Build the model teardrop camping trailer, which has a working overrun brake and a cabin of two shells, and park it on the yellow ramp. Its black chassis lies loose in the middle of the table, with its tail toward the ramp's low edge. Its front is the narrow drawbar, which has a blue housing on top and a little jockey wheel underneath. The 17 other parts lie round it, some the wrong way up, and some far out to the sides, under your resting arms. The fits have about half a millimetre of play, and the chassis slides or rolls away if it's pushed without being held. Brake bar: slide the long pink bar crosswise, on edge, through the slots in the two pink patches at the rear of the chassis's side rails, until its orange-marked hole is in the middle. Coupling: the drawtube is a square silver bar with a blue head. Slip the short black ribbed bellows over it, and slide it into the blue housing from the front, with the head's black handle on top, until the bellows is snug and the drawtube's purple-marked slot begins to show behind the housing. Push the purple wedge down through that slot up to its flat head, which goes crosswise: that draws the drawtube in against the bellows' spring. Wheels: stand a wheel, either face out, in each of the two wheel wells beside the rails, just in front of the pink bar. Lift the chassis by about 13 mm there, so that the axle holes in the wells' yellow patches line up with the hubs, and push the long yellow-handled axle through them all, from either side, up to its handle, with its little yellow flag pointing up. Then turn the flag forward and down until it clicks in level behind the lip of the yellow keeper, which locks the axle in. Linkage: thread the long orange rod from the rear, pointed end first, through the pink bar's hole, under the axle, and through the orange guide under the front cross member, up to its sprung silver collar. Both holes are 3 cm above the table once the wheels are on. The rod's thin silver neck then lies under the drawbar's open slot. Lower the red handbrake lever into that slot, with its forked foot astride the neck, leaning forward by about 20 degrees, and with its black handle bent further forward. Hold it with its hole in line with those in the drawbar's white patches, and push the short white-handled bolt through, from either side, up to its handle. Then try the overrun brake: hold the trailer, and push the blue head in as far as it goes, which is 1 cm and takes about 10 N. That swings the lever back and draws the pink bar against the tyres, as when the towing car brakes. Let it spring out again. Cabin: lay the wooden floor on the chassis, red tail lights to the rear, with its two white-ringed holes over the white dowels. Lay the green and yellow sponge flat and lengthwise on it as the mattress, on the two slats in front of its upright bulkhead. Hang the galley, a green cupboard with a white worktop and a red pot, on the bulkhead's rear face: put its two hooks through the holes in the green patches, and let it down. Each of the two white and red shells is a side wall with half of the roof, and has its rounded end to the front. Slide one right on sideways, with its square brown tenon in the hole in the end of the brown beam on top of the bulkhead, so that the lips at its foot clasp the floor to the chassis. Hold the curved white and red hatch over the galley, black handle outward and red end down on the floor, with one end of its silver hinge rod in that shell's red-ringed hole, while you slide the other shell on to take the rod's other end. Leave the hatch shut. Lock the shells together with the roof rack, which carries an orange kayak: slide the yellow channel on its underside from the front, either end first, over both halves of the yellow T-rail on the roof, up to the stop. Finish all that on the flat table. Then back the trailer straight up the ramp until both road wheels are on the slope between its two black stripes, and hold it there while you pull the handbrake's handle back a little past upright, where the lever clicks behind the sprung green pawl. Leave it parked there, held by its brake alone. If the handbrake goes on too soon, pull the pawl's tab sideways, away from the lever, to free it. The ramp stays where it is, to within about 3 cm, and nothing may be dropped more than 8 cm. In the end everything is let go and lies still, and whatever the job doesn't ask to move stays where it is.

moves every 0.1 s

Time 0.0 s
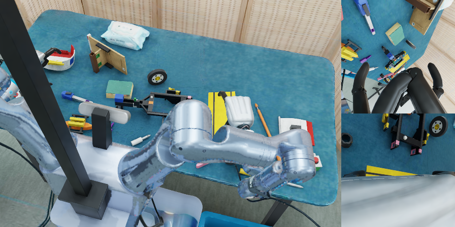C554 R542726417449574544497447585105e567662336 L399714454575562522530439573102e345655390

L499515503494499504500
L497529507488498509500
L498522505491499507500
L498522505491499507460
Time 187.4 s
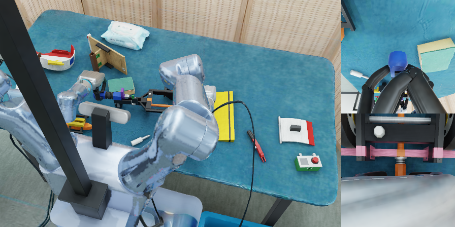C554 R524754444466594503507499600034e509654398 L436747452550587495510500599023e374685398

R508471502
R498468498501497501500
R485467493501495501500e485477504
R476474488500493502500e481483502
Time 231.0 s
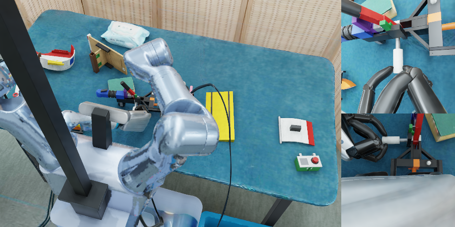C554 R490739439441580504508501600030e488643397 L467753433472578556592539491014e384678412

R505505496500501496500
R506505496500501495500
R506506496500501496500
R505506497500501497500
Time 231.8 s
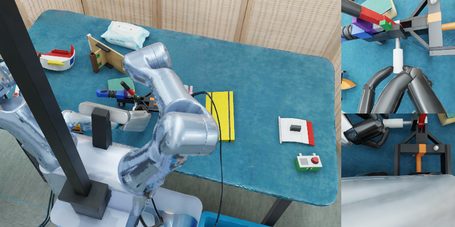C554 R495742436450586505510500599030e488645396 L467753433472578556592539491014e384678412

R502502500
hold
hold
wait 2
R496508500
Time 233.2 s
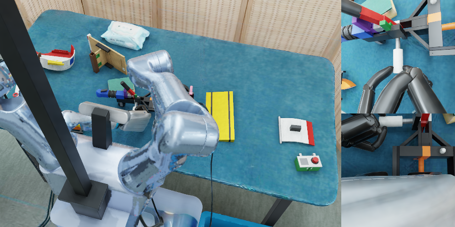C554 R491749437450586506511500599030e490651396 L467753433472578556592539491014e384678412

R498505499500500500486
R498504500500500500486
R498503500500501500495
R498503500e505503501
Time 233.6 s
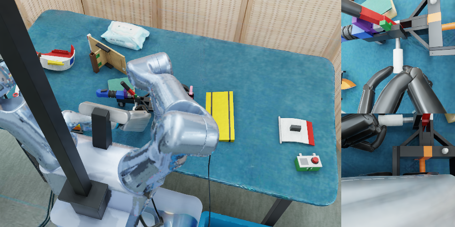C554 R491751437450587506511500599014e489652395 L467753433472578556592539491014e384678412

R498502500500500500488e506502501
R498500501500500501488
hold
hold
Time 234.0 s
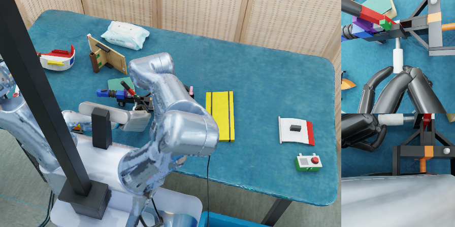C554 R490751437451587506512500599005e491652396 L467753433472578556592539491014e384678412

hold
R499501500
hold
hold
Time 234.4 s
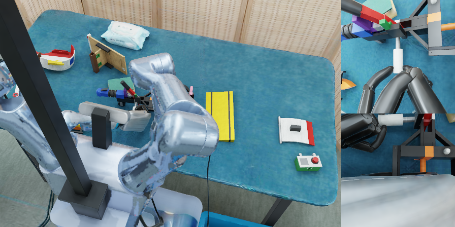C554 R490752437450587506511500599004e491652396 L467753433472578556592539492014e384678412

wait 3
L500500503502501500490
L500500506503502499490
L500500507504502499490
L500500508503501500490
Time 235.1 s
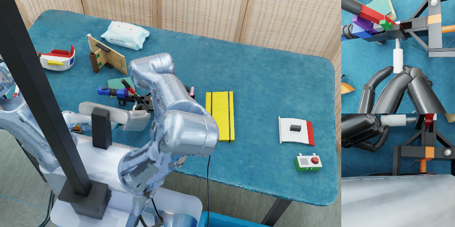C554 R490752437450586506512500599004e491652396 L467753435474576559592538491014e383678411

L500499509
L501499509
L501499509
L501499510
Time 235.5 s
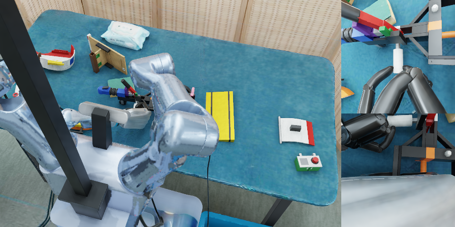C554 R490752437450586506512500599004e491653396 L467753437475576560592538490014e383677412

L500499510
L499499510
L498499508
L500500500500500500490
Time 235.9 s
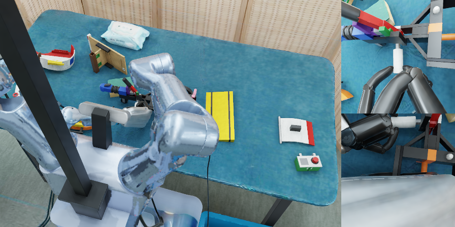C554 R490752437450586506512500599004e491653396 L468753438475576560592538490014e384677413

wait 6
R500502500
R500504500
R500505500
R501505499
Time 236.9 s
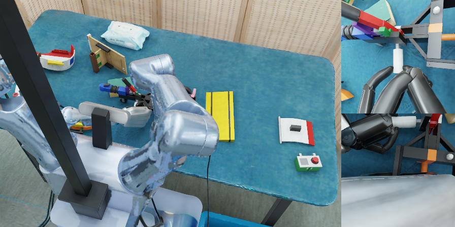C554 R490752438450586507511499599004e491653395 L468754438475576560592538490014e384677413

R500500500
R500500500500500500500
hold
hold
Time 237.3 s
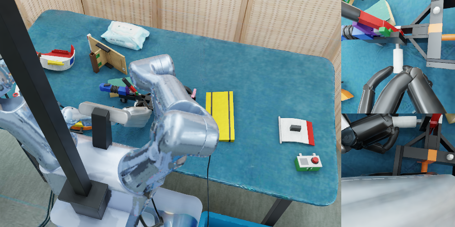C554 R490752437450586507511499599004e491653395 L468754438475576560592538490014e384677413

hold
hold
L500500500501502500490
L499500500501503499490
R500501501 L498500501502504499490
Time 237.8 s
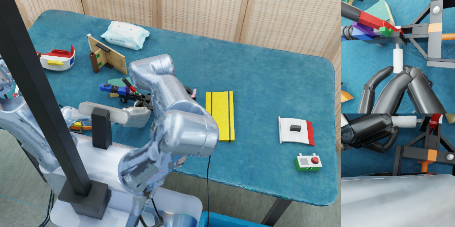C554 R490752437450586507511499599004e491653395 L468754438477576561592537488014e382676413

R500502501 L498500501503504500490
R500502501 L498499501503504500490
R500503500 L498499500502504499490
R501503500 L499499500502503499490
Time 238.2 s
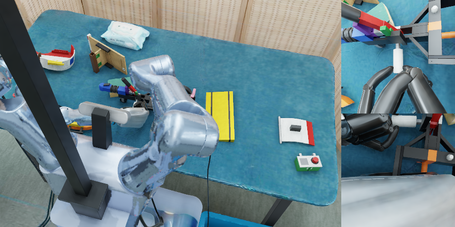C554 R489752438450586507511498599004e491654395 L466754439480575564592537485014e380676412

R501503500
R502503499
R502503499
R502503499
R502503499
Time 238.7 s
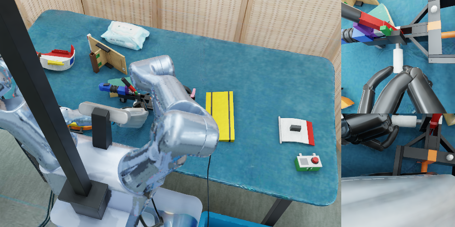C554 R489752438450586507511498599004e491654395 L466754439481574564592537484014e380676412

R502503499
R502503499
R502503499 L501500502
R502503499 L502500505
R502503499 L502500508
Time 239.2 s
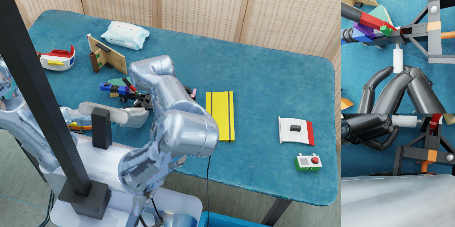C554 R490752438450586508511498599004e491654395 L467754439482574564592537484014e380676412

R501503499 L501500510
R499503499 L500500500
R498503498 L500500500500500500490
R498503498
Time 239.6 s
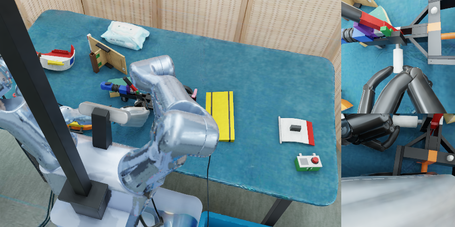C554 R490752438450586508512498599004e491654395 L468753440482574565592537484014e380676412

R499503498
R499503498
R498503498
R498503498
R499503498
R499503498
R498503498
R498503498
R499503498 L499500501
R500503498 L498500501
R500503498 L498500502
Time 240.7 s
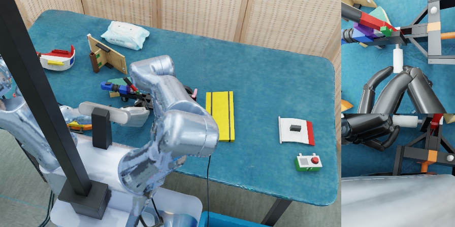C554 R490752438450586508511498599004e491654395 L468753440482574565591537483014e380675413

R501503498 L497501502
R501503498 L497501502
R501503498 L497501502
R501503498 L498501502
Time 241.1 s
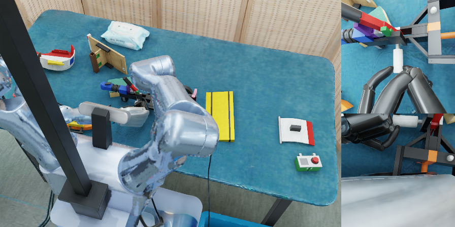C554 R490752438450586508511498599004e491654395 L467753440483574565592536483014e380675412

R501503498 L498501502
R501503498 L498501502
R501503498 L498501502
R501503498 L498500502
R501503498 L498500501
R501503498
R501503498
R501503498
R501503498 L499501501
R501503498 L499502500
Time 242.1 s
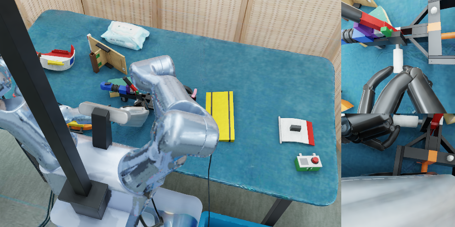C554 R490752438450586508511498599004e491654395 L467753440483574564592536483014e380675413

R501503498 L499503500
R502503498 L499503500
R502503498 L499503500
R501503498 L499503499
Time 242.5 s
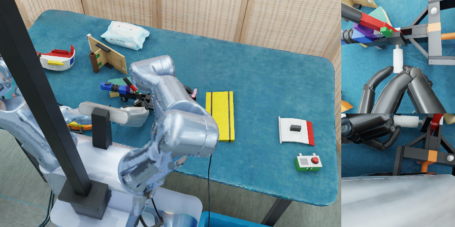C554 R490752438450586508511498599004e491654395 L467754440483574565592536483014e380676412

R501503498 L499503499
R502503498 L499503499
R502503498 L499503499
R501503498 L499503499
R501503498 L499503499
R502503498 L499503499
R501503498 L499502500
R501503498 L499500501
R502503498 L500500502
R502503498 L500499503
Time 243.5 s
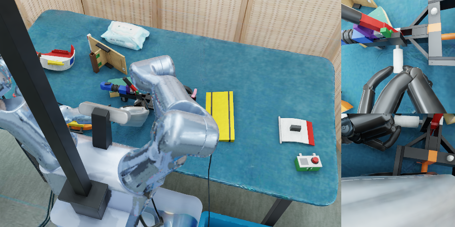C554 R490752438449586508511498599004e491654395 L467754440483574565592536483014e380675413

R502503498 L500499502
R502503498 L500499502
R502503498
R502503498
R502503498
R502503498
R502503498
R502503498
R502503498 L500498503
R502503498 L501497504
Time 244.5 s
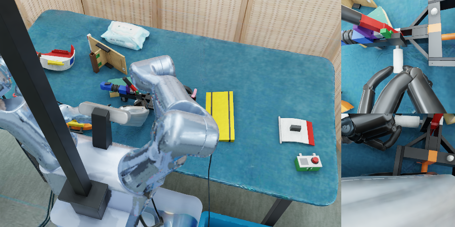C554 R490752438449586508511498599004e491654395 L467753440482575564591537483014e380675413

R502503498 L501497505
R502503498 L501496506
R501503498 L501496506
R501503498 L501496505
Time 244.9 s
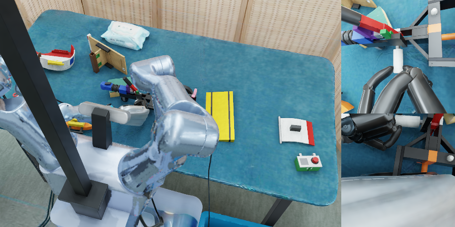C554 R490752438449586508511497599004e491654395 L467753441482575564591537482014e380674414

R501503497 L501496505
R501503497 L501496505
R501503498 L501496505
R501503498 L501496505
R501503497 L501496505
R501503497 L501496505
R501503497 L501497506501499496490
R501503498 L501497506500499493490
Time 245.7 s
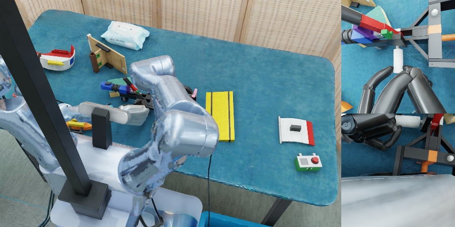C554 R490752438450586508511497599004e491654395 L468753441485577562593533482014e379675413

R501503497 L501497507500500492490
R501503497 L501497507500500492490
R500503497 L500497507500500492490
R500503497 L500497507500499492490
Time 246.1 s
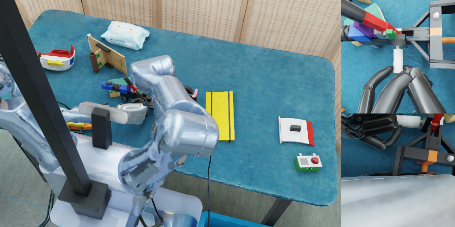C554 R490752438450586508512497599004e491654395 L468753441494580559596522481014e377676410

R500503497 L500497508501499492490
R499503497 L500498508500499491490
R499503497 L500497508501500495490
R499503497 L500497507
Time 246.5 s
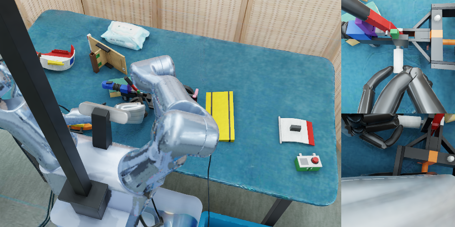C554 R491752438450586508512497599004e491654395 L468753441501581558597513480014e378677410

R499503497 L499497506
R499503497 L499497506
R499503497 L499497506
R499503497 L499497506
R499503497 L499497506
R499503497 L499497506
R499503497 L499498504
R499503497 L498498502
R499503497 L498499502505499498490
R500503497 L499500503507499497490
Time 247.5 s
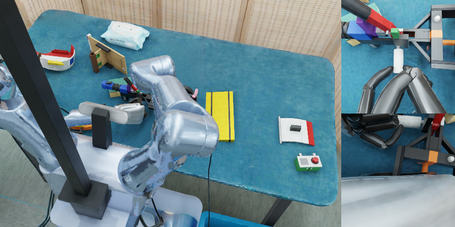C554 R490752438450586508511497599004e491654395 L468754441502579561597513481014e378678409

R500503497 L500501503508499498490
R500503497 L500502503507499498490
R500503497 L499503503507499498490
R499503497 L499504502507499498490
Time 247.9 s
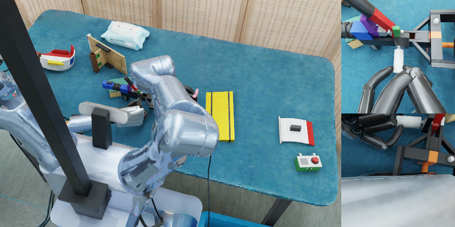C554 R491752438450586508512497599004e491654395 L468754442504572569598511482014e380683405

R499503497 L499504502504499499490
R499503497 L498503502
R498503497 L498503502
R498503497 L498503502
R498503497 L498503502
R498503497 L498503502
R498503497 L498503502
R498503497 L498503502
R498503497 L498503501
R498503497 L497502500
